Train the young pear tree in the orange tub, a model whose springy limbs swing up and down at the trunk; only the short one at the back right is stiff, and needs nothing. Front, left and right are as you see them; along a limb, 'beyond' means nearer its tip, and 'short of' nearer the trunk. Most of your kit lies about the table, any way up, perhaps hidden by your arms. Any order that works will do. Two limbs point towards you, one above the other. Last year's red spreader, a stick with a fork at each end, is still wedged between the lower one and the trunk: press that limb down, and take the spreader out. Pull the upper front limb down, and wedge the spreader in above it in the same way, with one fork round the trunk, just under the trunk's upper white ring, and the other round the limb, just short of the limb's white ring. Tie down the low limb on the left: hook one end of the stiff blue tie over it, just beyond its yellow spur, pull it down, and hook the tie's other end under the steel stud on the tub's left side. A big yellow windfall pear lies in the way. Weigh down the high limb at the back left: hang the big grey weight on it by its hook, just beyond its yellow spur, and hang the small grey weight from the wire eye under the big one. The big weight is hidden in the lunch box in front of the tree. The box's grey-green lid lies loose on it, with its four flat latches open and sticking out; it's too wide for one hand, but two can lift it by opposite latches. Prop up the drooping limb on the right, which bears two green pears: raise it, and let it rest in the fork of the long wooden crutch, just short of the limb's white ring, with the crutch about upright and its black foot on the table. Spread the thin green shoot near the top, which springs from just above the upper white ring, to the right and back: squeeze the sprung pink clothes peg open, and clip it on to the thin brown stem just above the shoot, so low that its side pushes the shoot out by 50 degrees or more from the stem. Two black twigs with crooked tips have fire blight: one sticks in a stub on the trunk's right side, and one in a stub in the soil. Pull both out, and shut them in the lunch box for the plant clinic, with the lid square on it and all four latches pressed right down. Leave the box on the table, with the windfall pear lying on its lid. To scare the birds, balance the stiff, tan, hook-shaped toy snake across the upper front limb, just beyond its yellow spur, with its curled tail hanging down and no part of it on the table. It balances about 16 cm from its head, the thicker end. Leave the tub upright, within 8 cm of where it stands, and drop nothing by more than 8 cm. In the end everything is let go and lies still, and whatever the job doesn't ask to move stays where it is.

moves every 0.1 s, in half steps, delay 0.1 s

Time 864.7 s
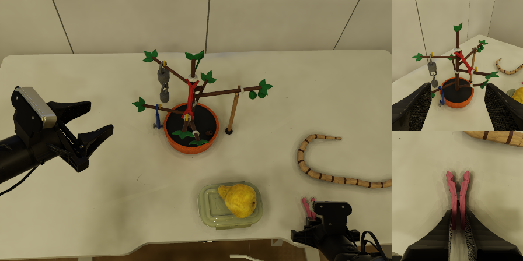C560 R576715313498579561600500503013 L463636334569530566570499428059

R500504494498498501495
R500504492498500501495
R501482502500500500504
R502460512503500501500
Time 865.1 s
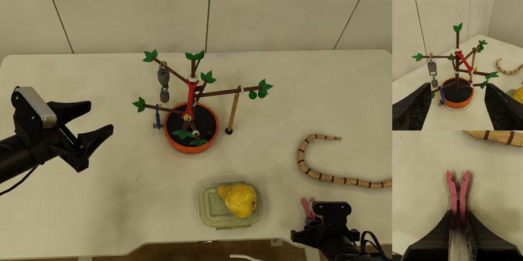C560 R576714313498579561600500504013 L463636334569530566570499428059

R500446521509500501500
R501444529515500500500
R500464519512500498500
R501482510
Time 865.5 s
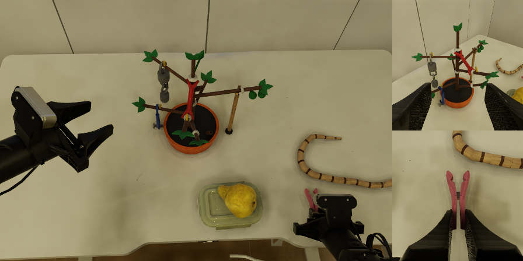C560 R576705317498574567600500504013 L463636334569530566570499428059

R501496502
hold
hold
hold
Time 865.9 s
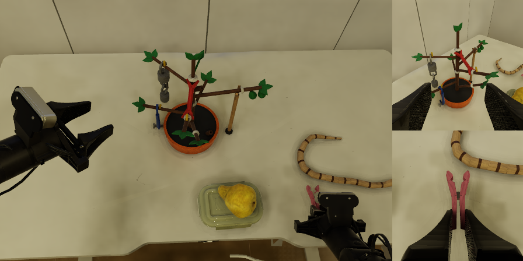C560 R576705317498574567600499504013 L463636334569530566570499428059

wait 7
R483484512503494501500
R468468525506488500500
R436440543509474501500
R412418553511466501500
R392410557504460501500
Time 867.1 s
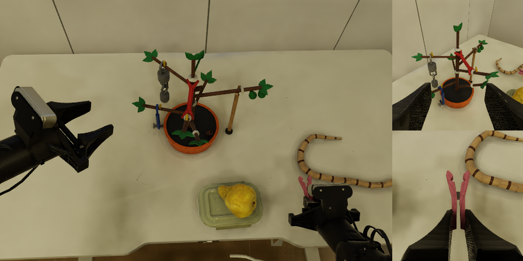C560 R567696324489570570599500515013 L463636334569530566570499428059

R385410555499458498500
R387408554492460496500
R389408553489462493500
R394408556485466492500
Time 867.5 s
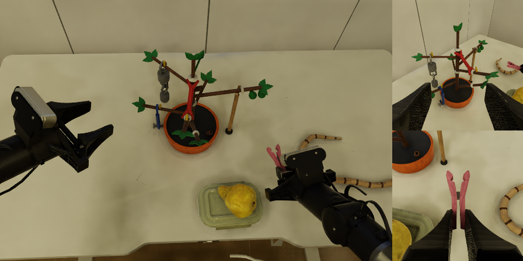C560 R550681333475569568594499535013 L463636334569530566570499428059

R396408557483468493500
R404406561485470492500
R406404563487470492500
R409404566489472493500
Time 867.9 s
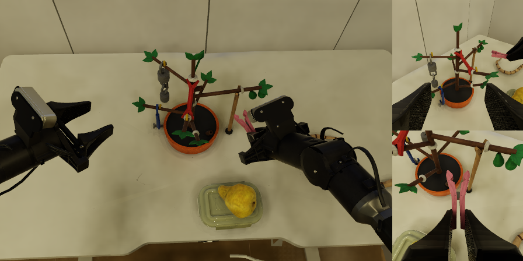C560 R532663345466574558586499551013 L463636334569530566570499428059

R414404568494474494500
R435426554497480497500
R454448540499486498500
R477480520497492497500
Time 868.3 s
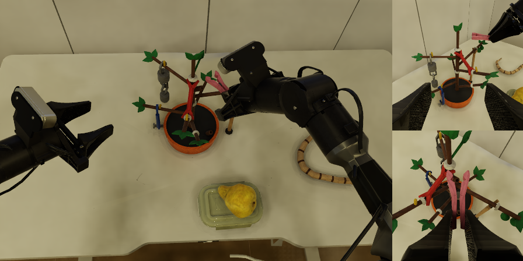C560 R518645357459574553578498563013 L463636334569530566570499428059

R490500507497496497500
R496508501
R498510501
R499508503
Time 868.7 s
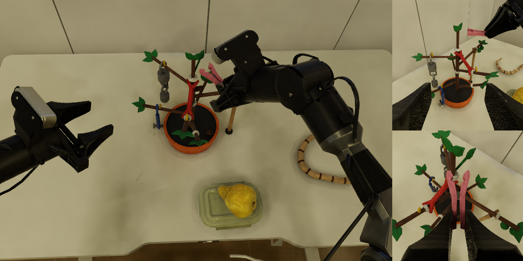C560 R516644358459575552576498564013 L463636334569530566570499428059

R501508502
R501508502
R501508502
R501508502
R501508502
R501508502
R501504502
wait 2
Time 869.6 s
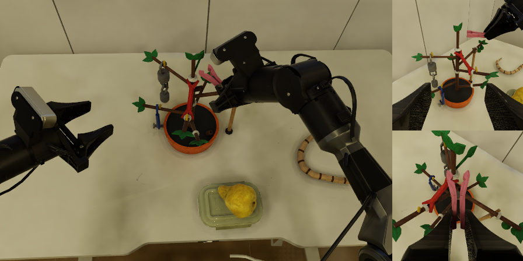C560 R516645358459576551576498564013 L463636334569530566570499428059

hold
R499504504
R497506509501500496500
R488508514502498493500
R481506519503498491500
R477504522502498493500
R479502525
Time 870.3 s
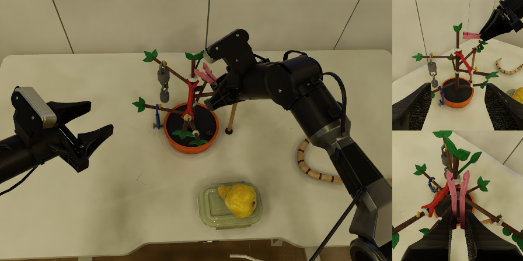C560 R513646361460576551575495566013 L463636334569530566570499428059

R481500525
R481502525
R488506514502504499500
R493512504
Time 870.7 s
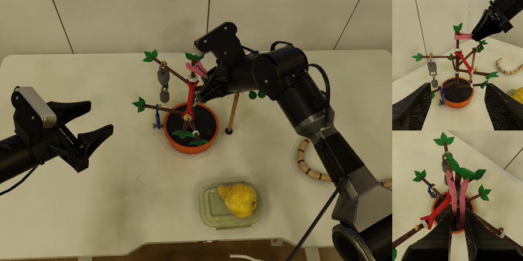C560 R509647364460577551574494567013 L463636334569530566570499428059

R499522503
R499524504501502497500
R499522504
R499518504501500497500
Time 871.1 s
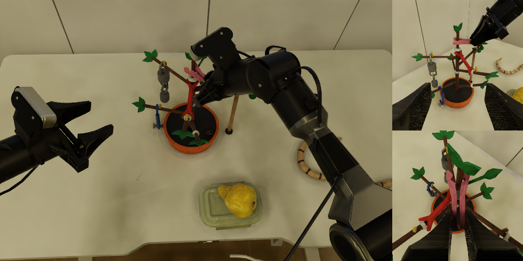C560 R509650364462578550575494566013 L463636334569530566570499428059

R499518504
R499516503
R499518504499500498500
R498510501
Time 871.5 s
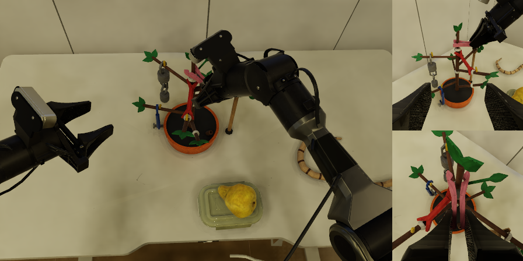C560 R509652365462578550575494566013 L463636334569530566570499428059

R497502497
R497500497
R497502497
R497502497
R497502497
hold
R497502497
hold
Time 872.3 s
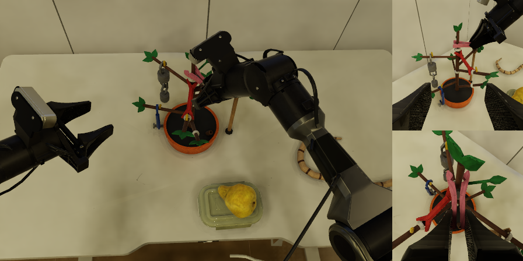C560 R509653365463578550575493566013 L463636334569530566570499428059

hold
hold
hold
R499500498498498501535
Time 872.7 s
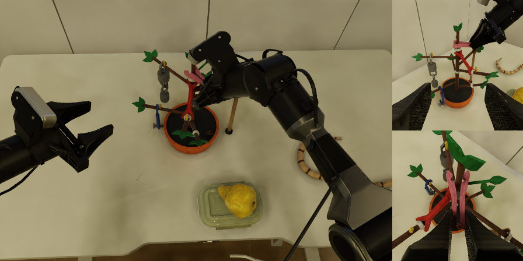C560 R509653365463578550575493566013 L463636334569530566570499428059

R499500498498498501535
R500500500499500503523
R503498503501500502505
R504498505
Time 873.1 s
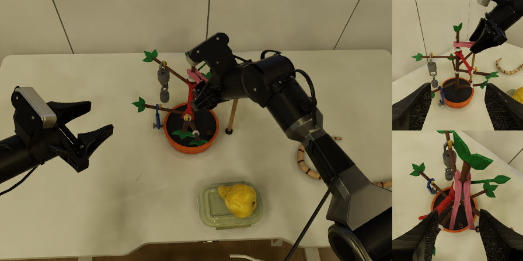C560 R508653364463579549574494567046 L463636334569530566570499428059

R506498505
R506500505
R515486500
R522472495503504501500
R530452482
R537434470
R535438472
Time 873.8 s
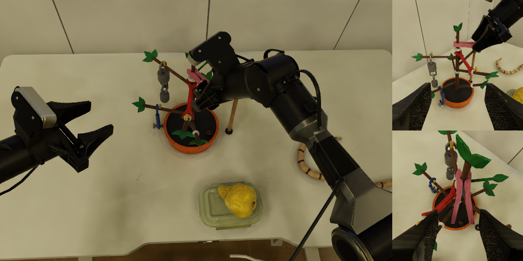C560 R510648360462579549574493567046 L463636334569530566570499428059

R533448479
R540482481499500496500
R550512478495498491500
R583550464488492476500
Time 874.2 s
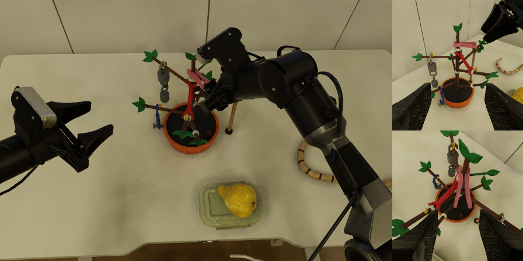C560 R514644356463579548573493568046 L463636334569530566570499428059

R610576449483488465500
R626590442479482458500
R633594442478480455500
R635598450477478453500
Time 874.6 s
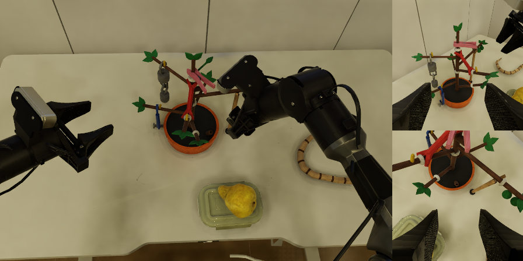C560 R530658346476591535564488576046 L463636334569530566570499428059

R636600454476478451500
R636608466476476449500
R635614477476474449500
R634614486475474447500
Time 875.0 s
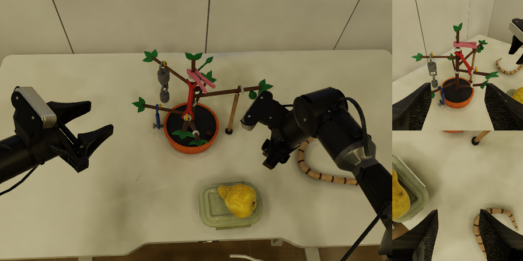C560 R548673339495598522551484585046 L463636334569530566570499428059

R634616492473474448500
R628614506473474448500
R624612516473474448500
R601588521479478458500
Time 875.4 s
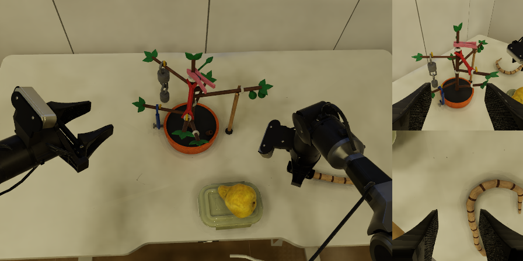C560 R567692337521598507533487593046 L463636334569530566570499428059

R577564520484484469500
R547534515492490481500
R528514510497496490500
R518502509
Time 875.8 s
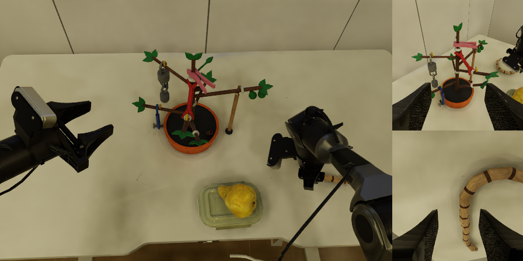C560 R577703339536593500522491597046 L463636334569530566570499428059

R513500508
R513500508
R513500508
R513500508
R513500508
R513500507
R510500505
R508500504
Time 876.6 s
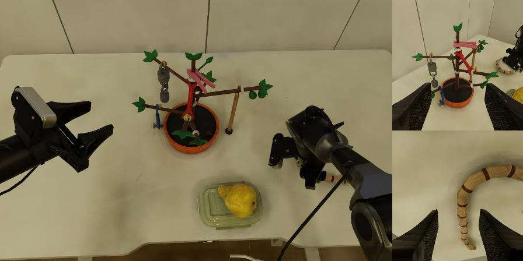C560 R578703339537593500522491597046 L463636334569530566570499428059

R505500503
R505500503
R505500503
R505500503
R503500503
hold
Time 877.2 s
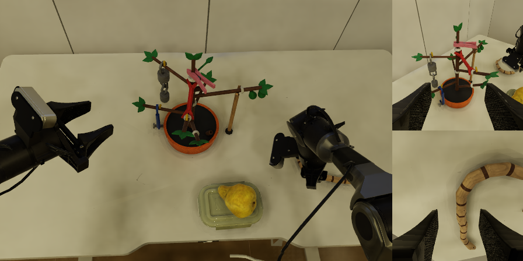C560 R579703340537593501522491597046 L463636334569530566570499428059

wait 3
R508512498
R513524496
R524544497499502503495
R532562496499502503495
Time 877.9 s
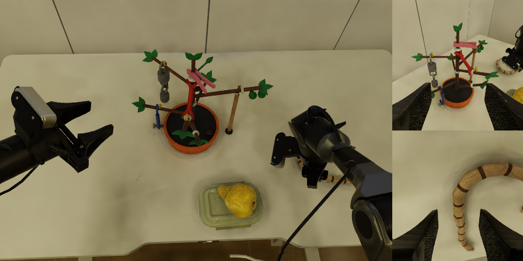C560 R580705341537593502522490597045 L463636334569530566570499428059

R530560497
R524552495501504502500
R513536494
R508526493
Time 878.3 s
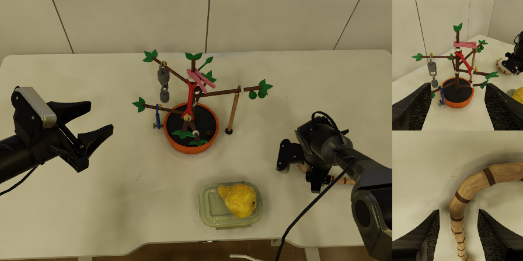C560 R585714341535594502522489597043 L463636334569530566570499428059

R504518492
R502512493
R503510495497500499500
R501508497
R501508497498500501460
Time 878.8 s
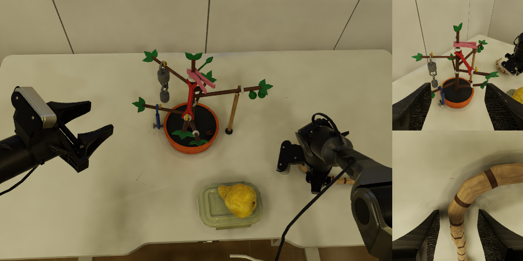C560 R585715341536593502522489597043 L463636334569530566570499428059

R501508496498500501460
R501506496498500501472
R499506496500500500484
R499506496500500500484
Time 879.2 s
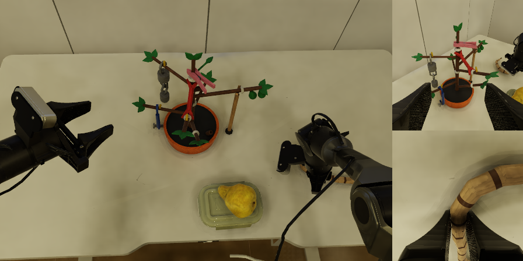C560 R585715341536593502522489597016 L463636334569530566570499428059

R499506496498502501484
R498490494
R498474492499504503490
R496448493
R495424491
R497426490
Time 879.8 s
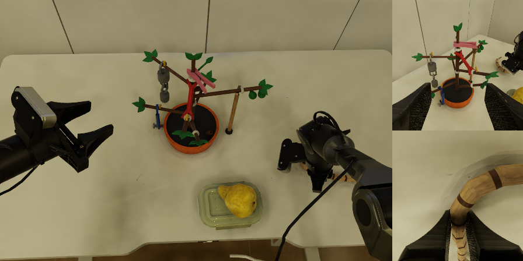C560 R585711342535594502522489597016 L463636334569530566570499428059

R496440489
R499470490498502501490
R500492494498500501490
R501498496
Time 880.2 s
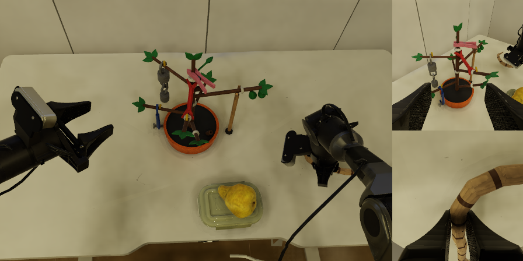C560 R585704342536593503522489597016 L463636334569530566570499428059

R499498496
R498498494
R498498494
R498498494
R498498494
R498498494
R499498496
R499498496
R499498496
R499498496
R499498496
R499498496
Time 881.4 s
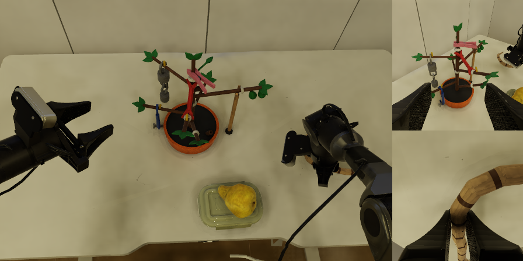C560 R585704342535594503522489597016 L463636334569530566570499428059

R499498496
hold
hold
hold
hold
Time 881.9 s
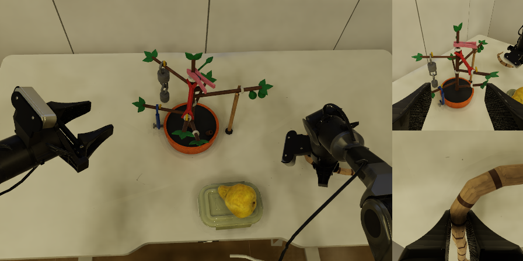C560 R585703342535594502522489597016 L463636334569530566570499428059

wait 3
R497486499508508506490
R497472499518516511490
R497444505536530522490
R497424518553540530490
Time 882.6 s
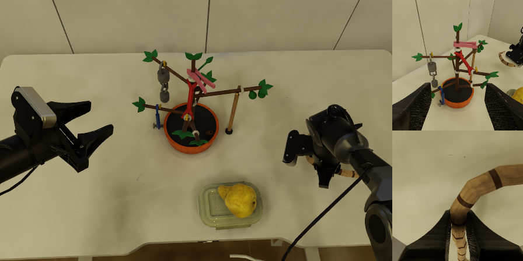C560 R585699340531595505530485594016 L463636334569530566570499428059

R497410530564546537490
R497404539567548540490
R502400541567548542490
R507396542567548542490
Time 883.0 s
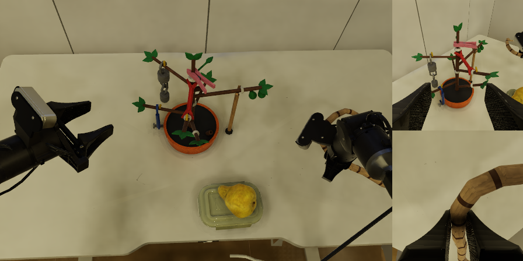C560 R585686343519594528554466577016 L463636334569530566570499428059

R513392542566548542490
R517388541566548542490
R525384538566548544490
R528382535566550544490
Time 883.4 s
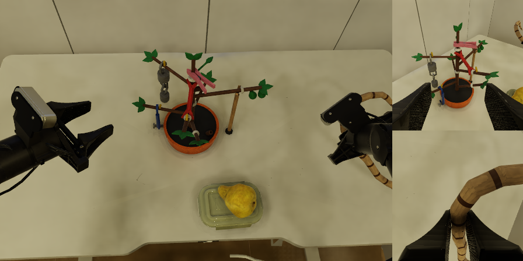C560 R587669348510583554579460546016 L463636334569530566570499428059

R535380531567548546490
R537378526567548548490
R539380519565546549490
R540380513566544551490
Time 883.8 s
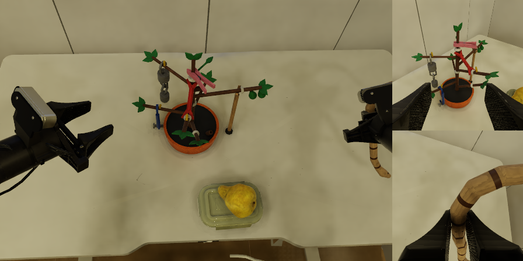C560 R593649351510561579597476506016 L463636334569530566570499428059

R537386503565542553490
R535390498565540555490
R522398491566534559490
R510404486565530561490
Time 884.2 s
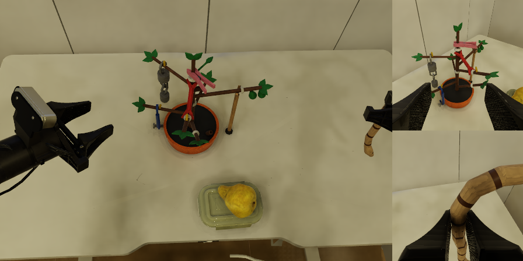C560 R598636350513541590599504484016 L463636334569530566570499428059

R499416484563524560490
R493424483559522561490
R463438476557510568490
R440446468555502577490
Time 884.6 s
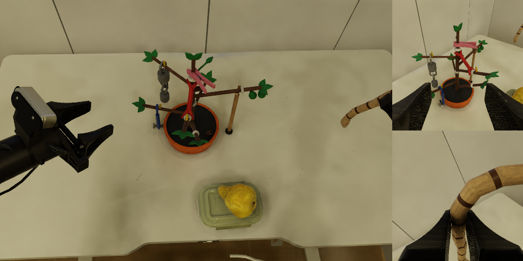C560 R596625347516517597587543478016 L463636334569530566570499428059

R408462468548488579490
R388474470538480576490
R378492477526474571490
R375506482518472564490
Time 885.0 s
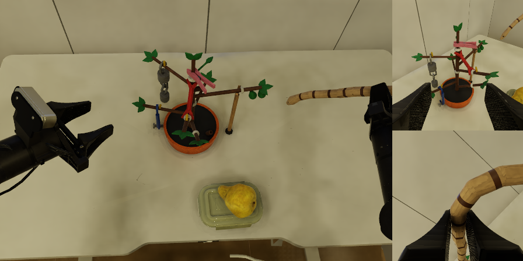C560 R576623342502500600557582499016 L463636334569530566570499428059

R376518484507472556490
R374524485501472550490
R374534485495474544490
R376540484492476540490
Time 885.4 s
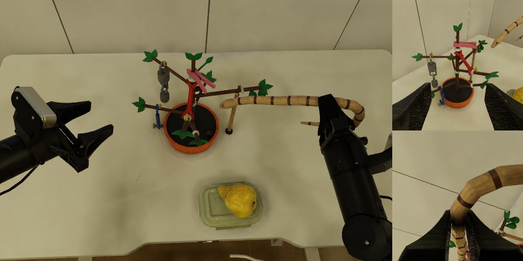C560 R553628338483498599529595507016 L463636334569530566570499428059

R378540485489480539490
R379536487489482539490
R379542489488488535490
R380546491487492531490
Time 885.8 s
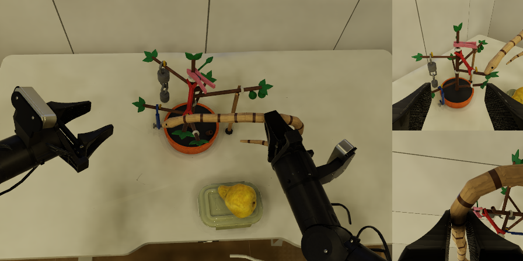C560 R532637335470503595509600499016 L463636334569530566570499428059

R384548498486500529490
R388552503488506529490
R413538508493508523490
R438526509497508516490
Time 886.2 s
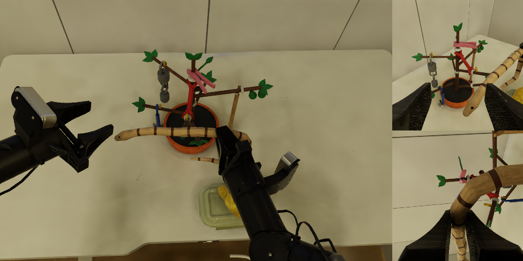C560 R512649333467509594496599488016 L463636334569530566570499428059

R467504508501508510490
R488492508504506507490
R498486507508506504490
R500486506507504502490
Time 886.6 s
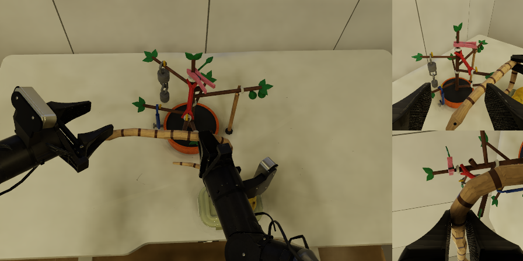C560 R509651334469510594492599486016 L463636334569530566570499428059

R500486506507504502490
R497486505507504502490
R497486505507504502490
R497486505506504500490
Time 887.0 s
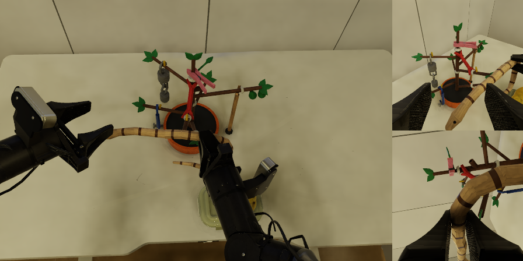C560 R509651334469510595492599487016 L463636334569530566570499428059

R497486505506504500490
R499486504506502500490
R499488504506502500490
R499488504506502500490
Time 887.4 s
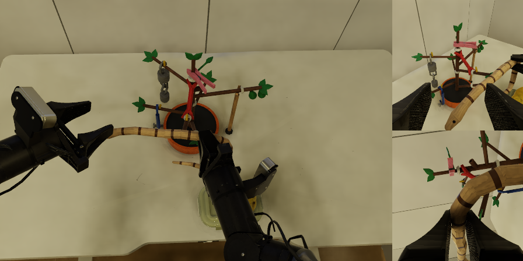C560 R509651334469510595491599486016 L463636334569530566570499428059

R497488505506502500490
R497486505506502500490
R497488503506502500490
R497488503506502500490
R497486503506502500490
R497486505506502500490
R497488505506502500490
R499488504506502500490
R497488505506502500490
R497488505506502500490
R497486503506502500490
R497486503506502500490
R497488503506502500490
R497488505506502500490
R499488504506502500490
R499486504506502500490
R497486505506502500490
R497488505506502500490
R497488503506502500490
R497486503506502500490
R497488503506502500490
R498492513
R499496523504500499490
R500504542
R503510556504498499490
R502516560
R501518556
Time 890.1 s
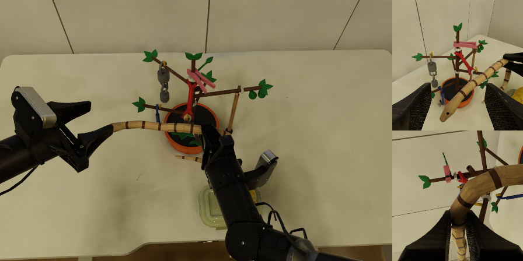C560 R510654341469512595492599485016 L463636334569530566570499428059

R497512545
R497508539507498502490
R497504532509500501490
R498500526509500501490
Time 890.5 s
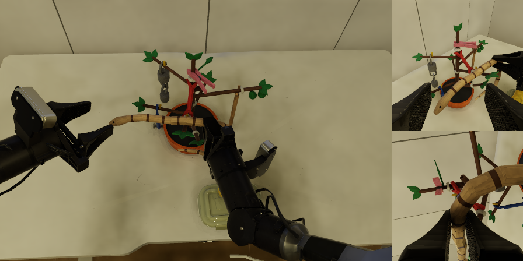C560 R511659347469512594492598485016 L463636334569530566570499428059

R499500517508500500490
R500498513508502500490
R500498508508502500490
R502500508508502500490
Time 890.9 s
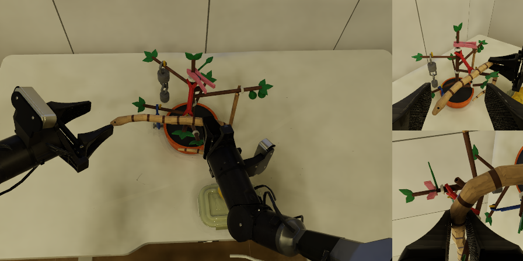C560 R511661348469513594492598484016 L463636334569530566570499428059

R502500506508502500490
R502500506508502500490
R498494507508502500490
R495490506507502502490
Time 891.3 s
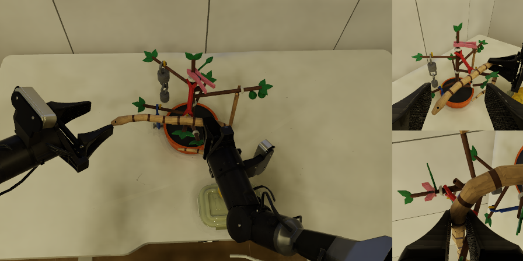C560 R511662348469512594491598485016 L463636334569530566570499428059

R495490506506500500490
R495490506506500500490
R495490506506500500490
R495490506506500500490
R495490506506500500490
R495490506506500500490
R495490506506500500490
R497490505506500500490
R499490503
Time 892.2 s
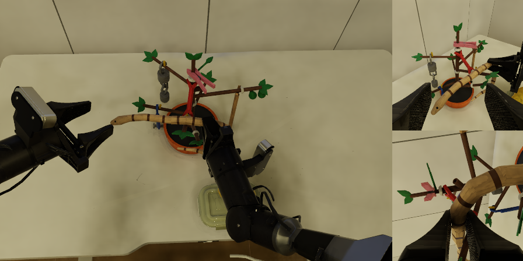C560 R511662349469511594491599486016 L463636334569530566570499428059

R501492502
R501492502
R501494502
R501494502
